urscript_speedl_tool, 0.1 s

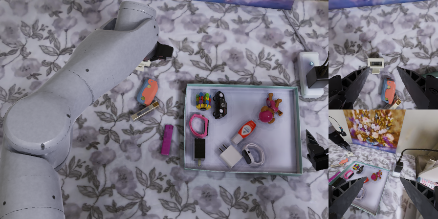R 347 885 254, -20 56 80, 97 -2 26, 78. L -43 1025 489, 6 97 24, 97 -1 -23, 64. Camera 1091, 0 95 32, 100 0 0

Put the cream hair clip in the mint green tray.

speedl(in_tool([0.000, 0.000, 0.000, 0.00, 0.00, 0.00]), a=5) # right
rq_move(0) # right
speedl(in_tool([0.013, -0.030, 0.006, 0.03, 0.06, 0.05]), a=5) # left
rq_move(43) # left
